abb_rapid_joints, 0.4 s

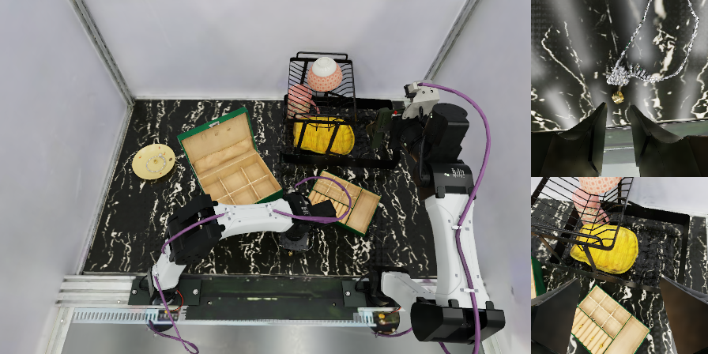R joints -3 62 74 -31 -14 -3, 337 -282 346, 93 20 -31, 20 -98 -3, 84. L joints -71 117 89 -57 -8 -61, 122 -60 35, 16 -2 -99, -16 -99 0, 24. Camera -164 4 951, 50 2 -86, 1 -100 -1
T_ROB_R: MoveAbsJ [-2.7,61.8,73.9,-30.9,-14.0,-2.7], vmax, fine, tool0;
T_ROB_R: g_MoveTo 83.6;
T_ROB_L: MoveAbsJ [-70.9,117.4,88.5,-56.9,-7.7,-61.3], vmax, fine, tool0;
T_ROB_L: g_MoveTo 24.4;

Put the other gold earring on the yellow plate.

T_ROB_L: MoveAbsJ [-71.7,117.5,87.9,-56.4,-8.6,-61.2], vmax, fine, tool0;
T_ROB_L: g_MoveTo 23.6;
